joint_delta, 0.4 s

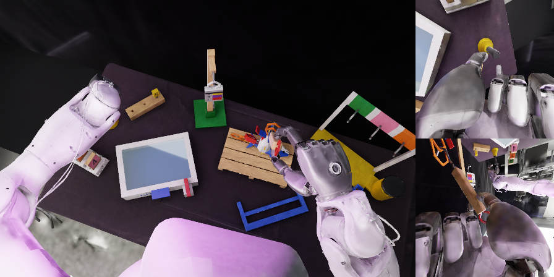R joints 39 -43 70 132 -108 26 -20, 419 -51 412, 43 65 -62, -83 1 -56, 16, tips -47 -81 193, -46 -107 194, -27 -77 97, -7 -80 91, 11 -88 81. L joints 66 -62 22 81 -124 44 -17, 500 471 127, -16 47 -87, 94 33 0, 35, tips -50 73 194, -49 116 194, -27 77 97, -6 80 92, 12 87 83. Camera 179 28 1032, 32 10 -94, 28 -96 0

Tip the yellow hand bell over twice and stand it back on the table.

R492506527497491518490484t500501500i500501500 L500500500500500500500502t500500500i500500500
